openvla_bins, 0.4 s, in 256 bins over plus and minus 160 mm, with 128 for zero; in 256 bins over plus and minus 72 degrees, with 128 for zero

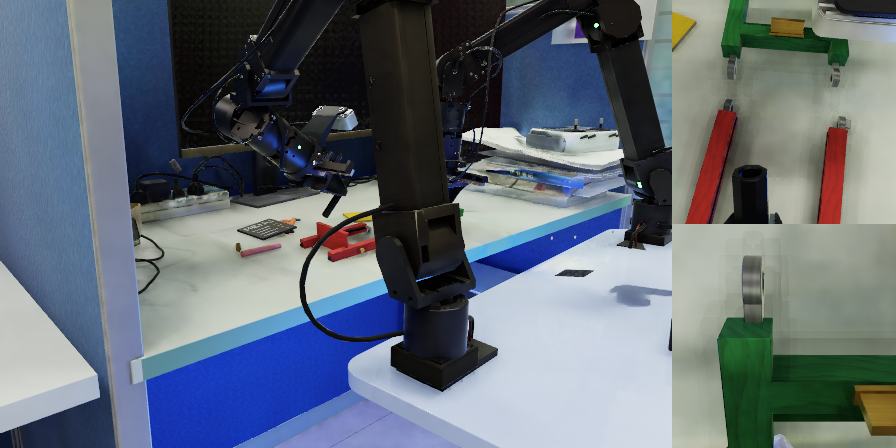R 175 -20 949, -6 96 28, -67 -25 70, 13. L 3 -54 846, 58 43 69, 69 18 -70, 11. Camera 267, 0 -97 -26

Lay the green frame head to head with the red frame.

125 133 115 129 133 129 0 128 128 129 128 128 128 0
